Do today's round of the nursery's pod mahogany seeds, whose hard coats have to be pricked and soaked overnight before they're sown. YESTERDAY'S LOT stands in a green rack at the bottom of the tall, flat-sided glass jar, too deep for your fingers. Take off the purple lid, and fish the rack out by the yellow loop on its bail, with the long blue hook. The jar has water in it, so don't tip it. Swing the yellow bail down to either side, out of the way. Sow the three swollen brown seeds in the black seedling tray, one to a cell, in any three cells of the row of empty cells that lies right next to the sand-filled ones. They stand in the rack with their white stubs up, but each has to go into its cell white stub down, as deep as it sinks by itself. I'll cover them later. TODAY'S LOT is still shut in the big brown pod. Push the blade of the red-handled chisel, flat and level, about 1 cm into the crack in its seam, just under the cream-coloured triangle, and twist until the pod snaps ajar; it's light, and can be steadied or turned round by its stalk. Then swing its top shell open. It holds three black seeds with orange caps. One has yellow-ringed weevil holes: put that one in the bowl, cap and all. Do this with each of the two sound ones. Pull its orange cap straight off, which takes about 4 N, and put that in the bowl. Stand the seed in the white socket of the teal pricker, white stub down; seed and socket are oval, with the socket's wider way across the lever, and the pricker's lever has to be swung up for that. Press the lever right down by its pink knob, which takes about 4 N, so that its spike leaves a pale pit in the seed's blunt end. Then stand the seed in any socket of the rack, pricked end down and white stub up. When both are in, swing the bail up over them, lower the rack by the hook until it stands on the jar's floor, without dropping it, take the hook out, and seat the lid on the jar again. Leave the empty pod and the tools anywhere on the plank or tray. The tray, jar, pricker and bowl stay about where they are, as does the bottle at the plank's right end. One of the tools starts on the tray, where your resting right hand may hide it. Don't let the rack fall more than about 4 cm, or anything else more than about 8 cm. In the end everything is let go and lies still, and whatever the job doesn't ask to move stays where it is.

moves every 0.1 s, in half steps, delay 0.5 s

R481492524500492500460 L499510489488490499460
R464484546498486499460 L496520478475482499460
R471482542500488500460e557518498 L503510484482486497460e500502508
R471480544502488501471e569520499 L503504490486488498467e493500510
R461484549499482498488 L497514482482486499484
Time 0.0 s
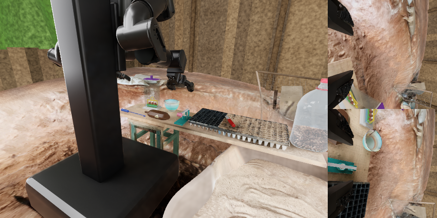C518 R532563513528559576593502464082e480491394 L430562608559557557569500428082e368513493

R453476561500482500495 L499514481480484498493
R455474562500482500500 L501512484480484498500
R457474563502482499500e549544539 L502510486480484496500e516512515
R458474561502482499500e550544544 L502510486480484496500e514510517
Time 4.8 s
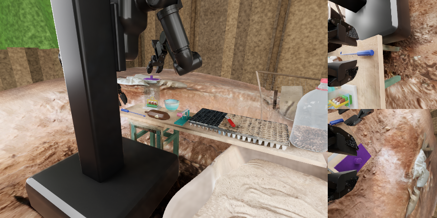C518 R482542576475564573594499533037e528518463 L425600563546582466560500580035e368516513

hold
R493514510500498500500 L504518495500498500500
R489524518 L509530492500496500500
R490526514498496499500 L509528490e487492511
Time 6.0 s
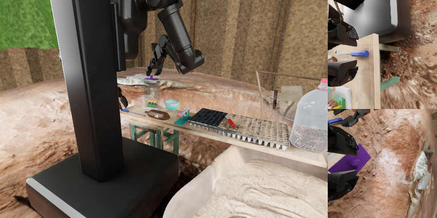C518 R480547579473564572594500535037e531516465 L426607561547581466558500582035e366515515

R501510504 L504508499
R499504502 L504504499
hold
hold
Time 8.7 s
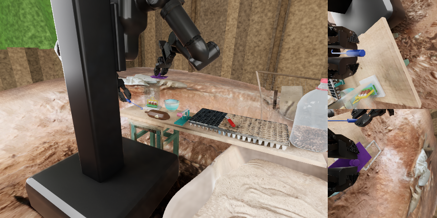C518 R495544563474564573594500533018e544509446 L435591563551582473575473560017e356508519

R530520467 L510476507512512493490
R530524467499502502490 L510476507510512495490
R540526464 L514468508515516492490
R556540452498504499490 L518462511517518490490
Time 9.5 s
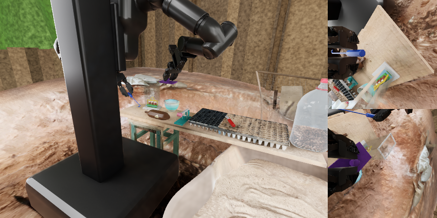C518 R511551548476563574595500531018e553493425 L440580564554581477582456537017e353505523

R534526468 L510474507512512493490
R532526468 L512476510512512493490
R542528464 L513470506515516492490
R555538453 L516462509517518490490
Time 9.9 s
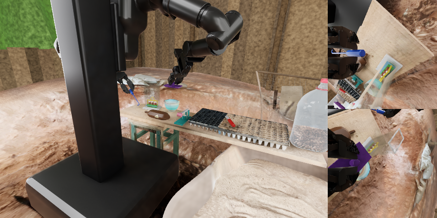C518 R519556541477563574595500530018e554486417 L442575566556580478583449524017e352504525

R536526469 L510476507510512495490
R534526468498502499490 L510476507510512495490
R540526464 L513470506515516492490
R553538453498504499490 L516462509517520490490
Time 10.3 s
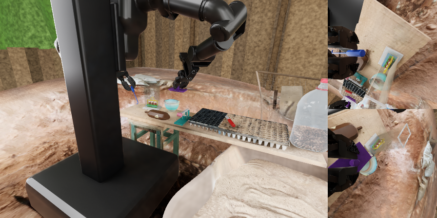C518 R527562535478563574596500529018e556479414 L445569567558579480582443510017e352503527

R536526469 L510474507512512495490
R534524468 L512474508512512493490
R541526466 L513470506513516491490
R555538455499502498490e485508485 L516462509515518490490
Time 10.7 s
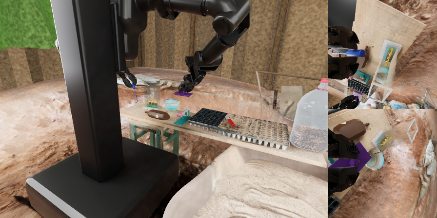C518 R535567528478563574596500528018e557475412 L447564568560578481579439497017e352502530

R536524471e487508488 L510476509512512495490
R536522471 L512476508512512493490
R543524467500502500490 L515468506515516492490
R555536455 L519460507517518490490
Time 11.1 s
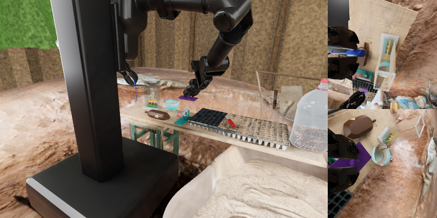C518 R543572521479563574596500527018e556473410 L450558568562576481574435483017e353502533

R534524470 L512474508512512493490e496486522
R536524471 L512474508512514493490e495482526
R543526467502502501490 L512468508517518492490
R551532461 L517462507517520490490
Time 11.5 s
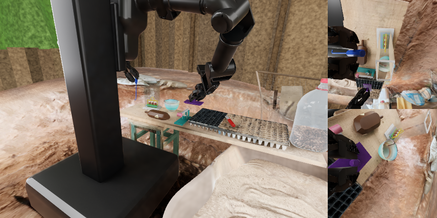C518 R552579513480564574597500526018e554474408 L453552570564574482568434468017e354501537

R537530473 L520454510520522489490
R525528484 L526446512523526486490e503478538
R512530493 L527440514525528484490e500472542
R507532498 L521446514529528487490
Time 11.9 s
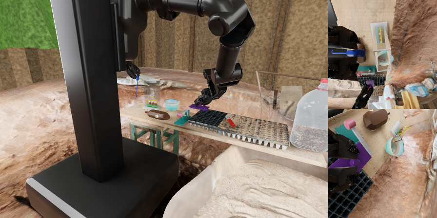C518 R560584506481564574597500525018e552478408 L455546571566572482559434454017e355499541

R503518503500502500515 L524444509527530485490
R503504503500502500515 L530440513528528483490e516488532
R501498502500500500513 L529440517527528485490e502470536
R501498502502500501507 L523446515529528487490
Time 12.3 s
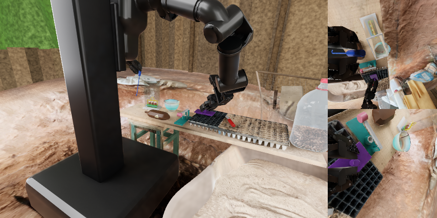C518 R565591502481564574597500525018e549483408 L460536573570569480543437435017e357498547

R504470493 L524446511527528487490
R510444480500502500500 L524444509527528485490e478440533
R526458462496506499500 L522450510527526487490e472432533
R535488450496510501500e497474480 L517460507524524490490
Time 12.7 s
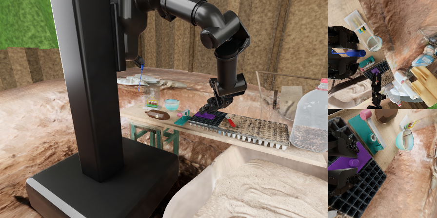C518 R565593502482565574597500524030e548485408 L465525574573565477521447418017e360495553

R532504453496510501500e488492484 L515468504517518492490
R542504454496512499500 L513470506514516494490
R549504452496512499500 L513470506515518492490
R554508443494512498500 L515466506517518490490
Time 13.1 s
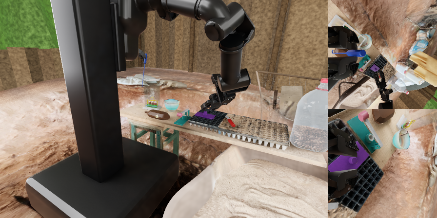C518 R568587500483564575598499522032e550480407 L470515576575561475501460408017e359489559

R538506461496508499500 L510478503512512495490
R536506461496510499500 L512476503512512495490
R544504455498512499500 L513472504515516492490
R546506449496512501500 L515470506515516492490
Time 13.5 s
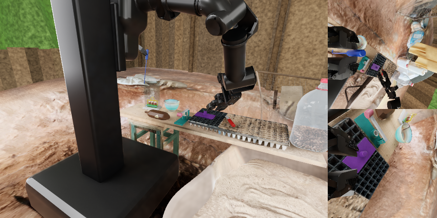C518 R576586491489566574599500515032e549476404 L473508577575560472486472405017e357482563

R537508459496510501500 L511478505510512495490
R530504469498508499500 L511478505510510495490
R524504474498508499500 L509480505510510495490
R523502479 L510482503508508494490
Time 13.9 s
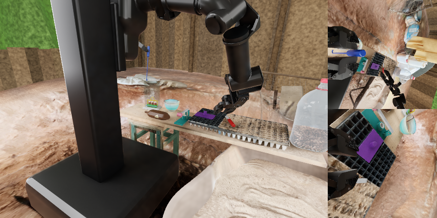C518 R585587482495568573600500508032e549476403 L475503578575559469475482405017e358479565

R517502484498504499500 L507486504506506495490
R515502485 L506490502505506497490
R512502489500504500500e491508495 L506490502505504497490
R512502487e491508495 L506490502503504497490
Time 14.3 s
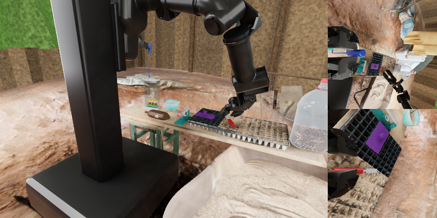C518 R592588474500570572600500500032e548476403 L478498579574558467465492407017e359477567

R512500489 L506490502503506497490
R513500489498504499500 L506490502505506497490
R508500494 L504492501
L502496501
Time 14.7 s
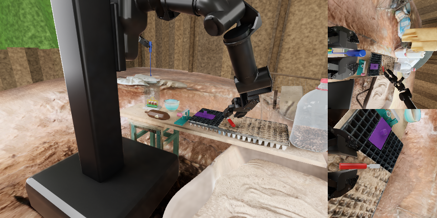C518 R595589472501570571600500498032e548477403 L479496579574558466461496408017e360477568

hold
hold
hold
R498518508 L500530500498502501490
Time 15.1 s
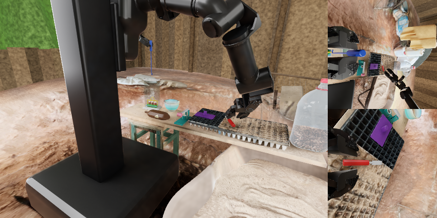C518 R597589470503571571600500496032e547478403 L480494579574558465458499409017e361477568

R496534520 L499560502497504503490
R496534520 L497580497495502503490
R501524517502498501500 L497578495496502501490
R503518511 L495568496
R501518511 L496568499
R499518510 L499572498
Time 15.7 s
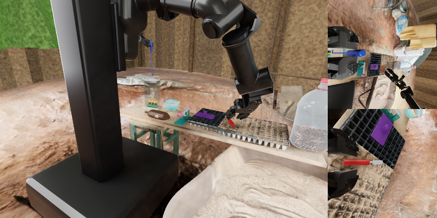C518 R597592471503571570600500496032e546480404 L480499580573558464457499410017e361478568

R499518510 L497580495
R500510506 L497552495
R501504504 L497548495
L500552500
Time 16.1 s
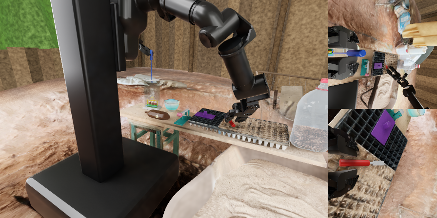C518 R597596473503571571600500497032e545486407 L480512580573557463456498410017e359482565

L499560498e506528485
L499534496e505520489
R496502501500500500468 L499510496
R498500499500500500468
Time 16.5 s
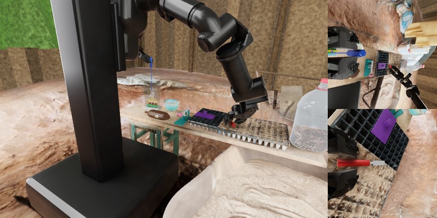C518 R597598475503571571600500496032e545489408 L480524580573557463456498410017e359485562

R498500499500500500477
R498500499500500500484
R500486500500500500484
R500476500500500500483
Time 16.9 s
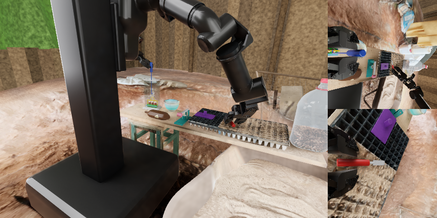C518 R597599475503571571600500496028e545489408 L479532579573557462456497410017e360488560

R502472501
R500484500
R500486500
R502484501
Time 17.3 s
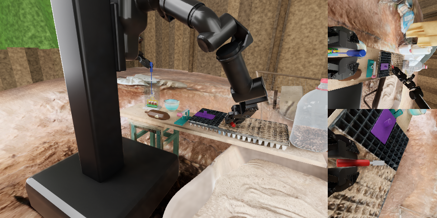C518 R597598475503570571600500496018e545488408 L479531579573557462456497410017e360488560

R504482501
R502484501
R502484501
R502486501
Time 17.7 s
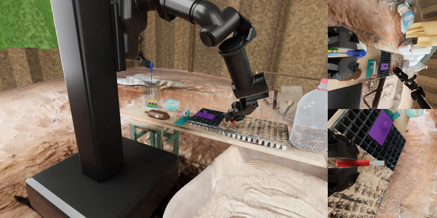C518 R597594475502570571600500497018e546484406 L479531579573557462456497410017e360489560

R500492500
hold
hold
R504498501
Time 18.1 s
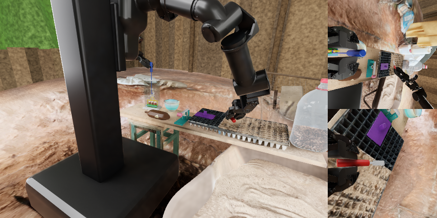C518 R597591475503570571600500497018e547481405 L479531579573557462456497410017e360489560

R504498501
hold
hold
hold
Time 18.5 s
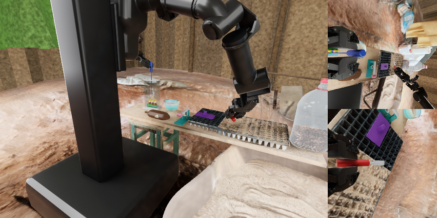C518 R596590475502570571600500497018e547478404 L479531579573557462456497410017e360489560

hold
R473492507 L498514491
R444484513 L497526482500498500490
R438488511 L495526482
R437490511 L495528488
R432486512 L499532498
R420484517499496502490 L499538502
R446490507 L500526500
R447492510499494502490 L501518504
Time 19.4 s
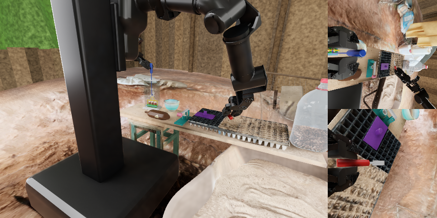C518 R591588477504570571600499496018e548474402 L479534577573557463457497410017e359489559

R438494511500492500490 L504514509
R422492517501490502490e487492486 L505516512
R449496510499494502490e489496488 L506508508
R451496511500494500490 L505500510
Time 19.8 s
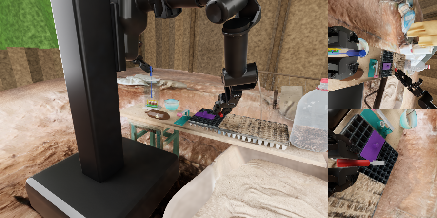C518 R578585479502571571600500497018e548468399 L479540576573557463456497410017e359491557

R438498513500488500490 L505494512
R421498515501486502490 L506494516
R450500508499492502490 L505498512
R448502508499490502490 L503490505
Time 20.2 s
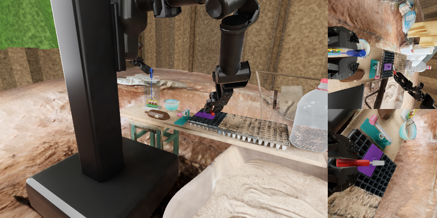C518 R566584482498571571600500502018e547465398 L479542578573557463457497410017e360492557

R436502513500488500490 L500482500
R423500515499486502490 L500474500
R449498512501490502490 L499482504
R451500513502490501490e492510498 L499476504
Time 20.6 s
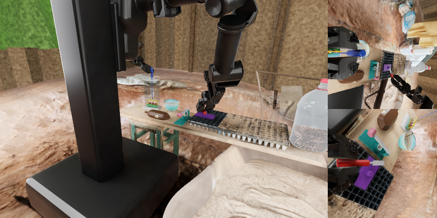C518 R555583484494571571600500509018e547465397 L481541580573557463456497410017e362492558

R437506515500488500490 L499466504
R424506518501488502490 L501456504
R451502513502492501490 L501470504
R453510511500492500490 L499466504
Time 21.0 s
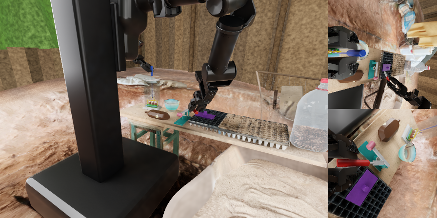C518 R545584486488571569599500517018e547465398 L480538579573557463457497410017e361491559

R441518516500490500490 L498458501
R428520519501488502490 L499446504
R452512513501492502490 L501464504
R457520513502494501490 L501454504e503496505
